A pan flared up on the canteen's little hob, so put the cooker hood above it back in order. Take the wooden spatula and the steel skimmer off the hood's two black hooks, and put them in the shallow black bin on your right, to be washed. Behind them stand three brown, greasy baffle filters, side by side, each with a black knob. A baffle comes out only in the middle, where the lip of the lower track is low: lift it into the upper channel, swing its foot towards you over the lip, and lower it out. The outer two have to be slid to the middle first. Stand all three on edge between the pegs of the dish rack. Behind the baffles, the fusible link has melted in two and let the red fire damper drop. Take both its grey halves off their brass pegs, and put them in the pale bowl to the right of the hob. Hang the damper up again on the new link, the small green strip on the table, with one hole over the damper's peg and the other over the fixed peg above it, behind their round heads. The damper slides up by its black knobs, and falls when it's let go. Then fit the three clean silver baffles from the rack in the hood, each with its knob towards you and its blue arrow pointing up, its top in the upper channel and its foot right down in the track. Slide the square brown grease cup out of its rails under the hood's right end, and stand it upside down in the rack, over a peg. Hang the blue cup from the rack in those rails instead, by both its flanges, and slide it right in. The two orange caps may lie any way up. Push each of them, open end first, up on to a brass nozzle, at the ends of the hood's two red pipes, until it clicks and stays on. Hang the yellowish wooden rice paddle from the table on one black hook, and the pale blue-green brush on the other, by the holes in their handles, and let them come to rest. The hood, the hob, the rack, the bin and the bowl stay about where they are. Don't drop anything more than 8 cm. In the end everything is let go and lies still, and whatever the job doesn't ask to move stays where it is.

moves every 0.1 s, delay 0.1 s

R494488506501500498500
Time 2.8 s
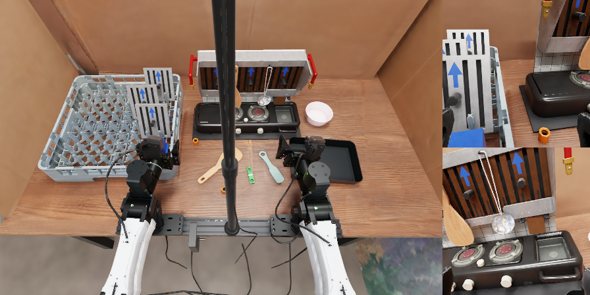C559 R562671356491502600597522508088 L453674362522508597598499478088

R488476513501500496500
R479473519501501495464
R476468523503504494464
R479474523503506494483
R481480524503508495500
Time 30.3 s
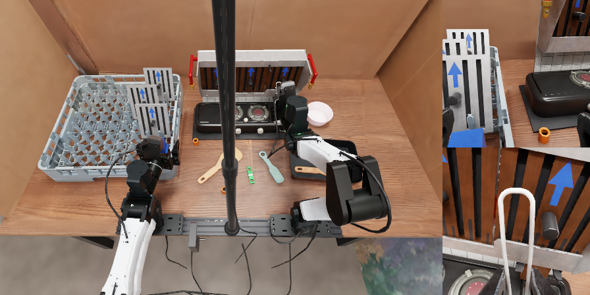C559 R554667397493527596598482513015 L453674362522509597598499478088

R517493497492483485490
R517495494492482486490
R517495492492481486490
R512496492495482488490
R508497493497484490490
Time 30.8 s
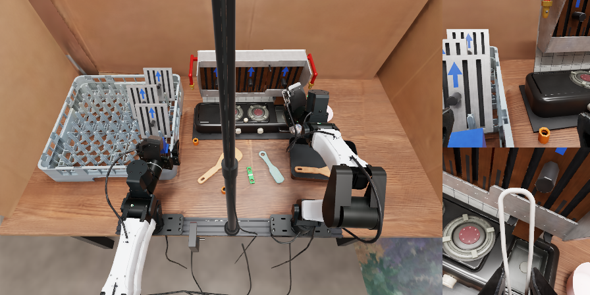C559 R563672392483550585591474533015 L453674362522509597598499478088

R505500493497486492490
R507503494496488492490
R516501497496487490490
R525500499495485488490
R530506499493483486490
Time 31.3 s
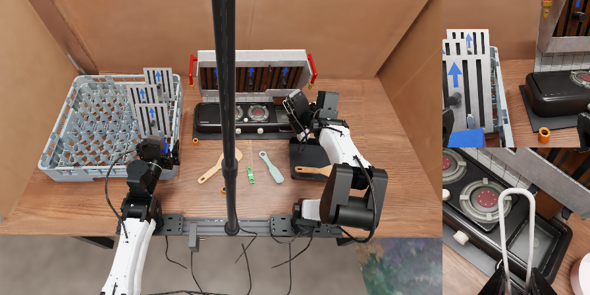C559 R567678384474564572580473554015 L453674362522509597598499478088

R529512498492482483490
R526516497492481482490
R527517498492482481490
R529517499492482481490
R531518498491483481490
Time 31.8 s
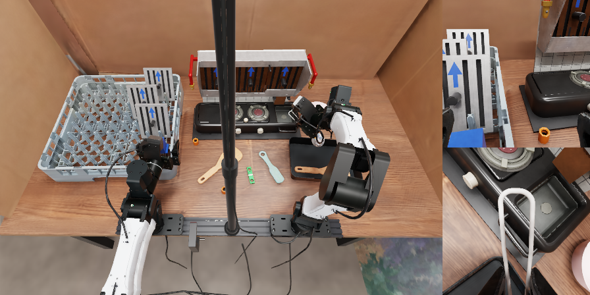C559 R576685378472581552562473574015 L453674362522509597598499478088

R533519497490483481490
R534519497489484481490
R534518496489484481490 L506487505499499499500
R534517495488484482490 L511474511498499498500
R529512498491488486490 L508472511498497498500
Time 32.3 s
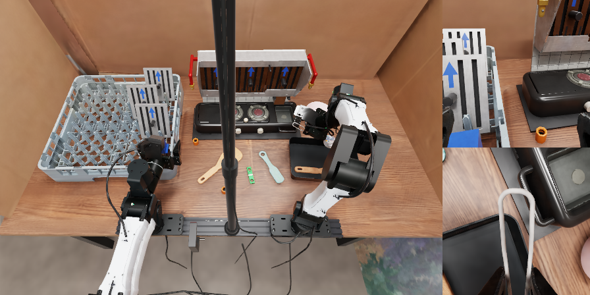C559 R584692373480593531539479590015 L455674363524511596597499475088

R528511499492490488490 L510469515500495498460
R527510497491491489490 L517473519500494498460
R528511495490490489490 L523475524498494499481
R524509498493493491490 L511481518499492499500
R524509498493493492490 L512482517501491498500
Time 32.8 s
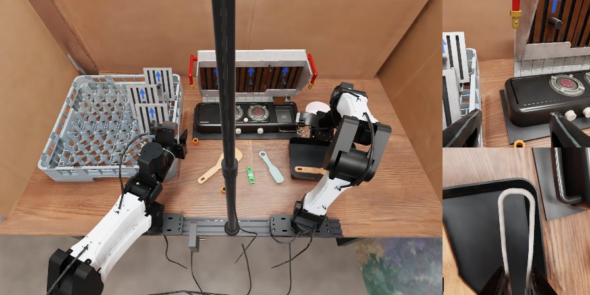C559 R589695370487598517524486596015 L466668368528515595596498472049

R524509496491493492490 L519482518502492498500
R526511495489492492490 L529482522501492499500
R523510497491494493490 L519485517500492499500
R520517497493495494490 L518485517501491498500
R516524495494497495490 L523482519502491497500
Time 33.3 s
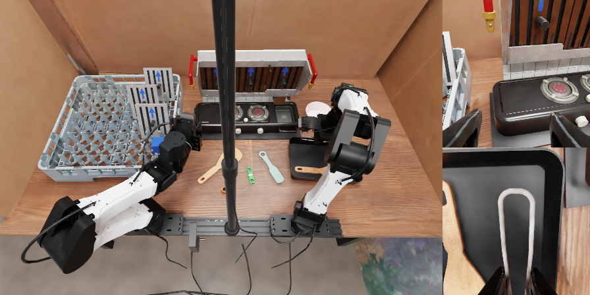C559 R594697368492600506513495599015 L477667374524520595597500476048

R514531491492497496490 L532481522502492497500
R511530488492498498490 L522484517502493497500
R510530490493499499490 L521484517502492497500
R509530494495500499490 L525483520502492497500
R509533494495501499490 L533483523502492497500
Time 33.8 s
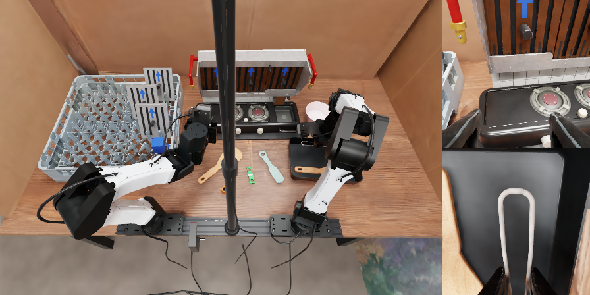C559 R596705367496600501508499600015 L490665381518522596598501481048

R508529492495501499490 L524484518502493497500
R507526492495501500490 L524485518502493497500
R507524493496501500490 L527485521502492497500
R507527493496501500490 L534488524501493498500
R507523492495501500490 L523491517500494499500
